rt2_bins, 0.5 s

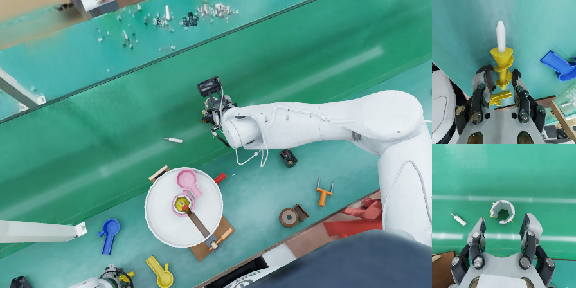R 588 -173 106, 71 2 -71, 4 -100 0, 77. L 224 328 18, 9 1 -100, 99 -7 9, 36. Camera 216 4 910, 29 -14 -95, -44 -90 0

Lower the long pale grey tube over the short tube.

0 128 128 128 128 128 128 93 131 126 166 127 110 108 255
